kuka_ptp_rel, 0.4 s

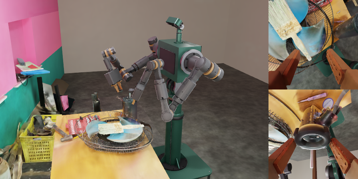R joints 156 -98 51 74 72 -121 -66, 402 -126 226, -32 30 -90, -68 -73 0, 46. L joints -123 -95 124 -133 -36 133 -32, 409 217 269, 21 -40 -89, -59 -78 21, 36. Camera 942 1678 911, -32 -88 -34, -94 34 0

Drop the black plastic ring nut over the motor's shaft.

R: PTP_REL {A1 -2.01, A2 -7.47, A3 4.24, A4 14.28, A5 -4.77, A6 -2.95, A7 30.55}
R: GRIP(25.8)
L: GRIP(35.6)
